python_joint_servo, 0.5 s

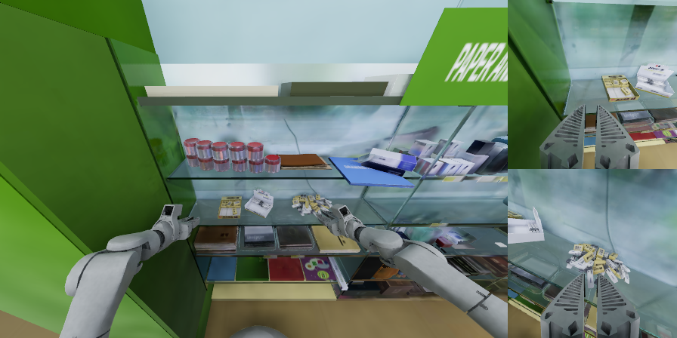R joints -75 -52 3 -118 33 -29 -2, 587 -332 52, 84 13 -52, 31 -91 27, 28. L joints 72 8 -17 -145 -1 69 -22, 521 302 98, 80 -8 -59, -10 -99 0, 25. Base. Camera 58 25 638, 87 0 -50, -1 -100 0
right.servo_j([-1.305, -0.908, 0.060, -2.055, 0.573, -0.501, -0.033])
right.gripper.move(0.028)
left.servo_j([1.258, 0.141, -0.288, -2.528, -0.014, 1.206, -0.382])
left.gripper.move(0.025)
base.move(0.000, 0.000, 0.000)

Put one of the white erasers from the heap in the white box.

right.servo_j([-1.302, -0.908, 0.056, -2.054, 0.573, -0.506, -0.033])
right.gripper.move(0.029)
